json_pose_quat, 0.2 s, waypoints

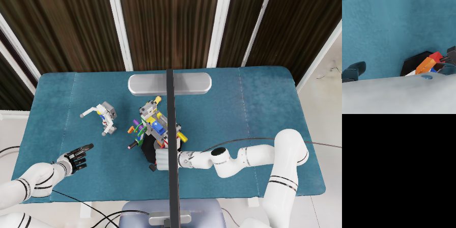R 339 -28 149, 9 -29 -95, 9 96 -28, 102, tips -15 70 143, -23 159 147, -24 69 86, -40 74 74, -55 78 62. L 391 290 255, 68 -71 -18, 30 50 -81, 35, tips -12 92 124, 3 124 151, 10 72 83, 28 75 80, 45 79 71. Camera -43 0 1238, 49 -2 -87, -6 -100 -1
{"right": {"position": [0.339, -0.028, 0.149], "rotation": [0.050, 0.040, 0.987, -0.144], "gripper": 0.102, "thumb": [-0.015, 0.070, 0.143], "index": [-0.023, 0.159, 0.147], "middle": [-0.024, 0.069, 0.086], "ring": [-0.040, 0.074, 0.074], "little": [-0.055, 0.078, 0.062]}, "left": {"position": [0.391, 0.290, 0.255], "rotation": [0.402, -0.062, 0.767, -0.496], "gripper": 0.035, "thumb": [-0.012, 0.092, 0.124], "index": [0.003, 0.124, 0.151], "middle": [0.010, 0.072, 0.083], "ring": [0.028, 0.075, 0.080], "little": [0.045, 0.079, 0.071]}}

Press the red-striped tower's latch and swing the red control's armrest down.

{"right": {"position": [0.347, -0.012, 0.157], "rotation": [0.050, 0.040, 0.987, -0.145], "gripper": 0.106, "index": [-0.023, 0.159, 0.148]}, "left": {"gripper": 0.042, "thumb": [-0.012, 0.093, 0.124]}}
